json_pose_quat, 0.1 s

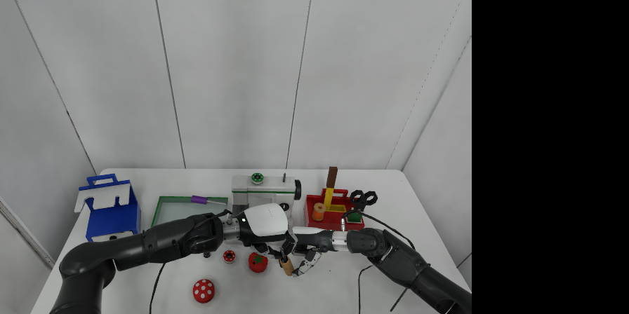R 390 -131 68, -68 62 -40, 71 68 -16, 25, tips -59 130 173, -54 178 166, -41 122 106, -59 127 97, -85 124 93. L 387 -107 153, -11 -38 -92, 25 -91 34, 5, tips -7 140 181, -6 164 176, 5 124 115, 24 130 113, 45 130 116. Camera 9 5 828, 74 1 -67, 0 -100 -1
{"right": {"position": [0.390, -0.131, 0.068], "rotation": [0.527, -0.368, -0.750, -0.153], "gripper": 0.025, "thumb": [-0.059, 0.130, 0.173], "index": [-0.054, 0.178, 0.166], "middle": [-0.041, 0.122, 0.106], "ring": [-0.059, 0.127, 0.097], "little": [-0.085, 0.124, 0.093]}, "left": {"position": [0.387, -0.107, 0.153], "rotation": [0.185, 0.973, 0.112, -0.078], "gripper": 0.005, "thumb": [-0.007, 0.140, 0.181], "index": [-0.006, 0.164, 0.176], "middle": [0.005, 0.124, 0.115], "ring": [0.024, 0.130, 0.113], "little": [0.045, 0.130, 0.116]}}

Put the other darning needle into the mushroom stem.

{"right": {"rotation": [0.527, -0.368, -0.751, -0.154], "gripper": 0.000, "thumb": [-0.059, 0.129, 0.173], "index": [-0.054, 0.177, 0.166], "ring": [-0.058, 0.127, 0.097]}, "left": {"position": [0.386, -0.111, 0.144], "rotation": [0.184, 0.973, 0.114, -0.082], "gripper": 0.000, "thumb": [-0.007, 0.139, 0.181]}}
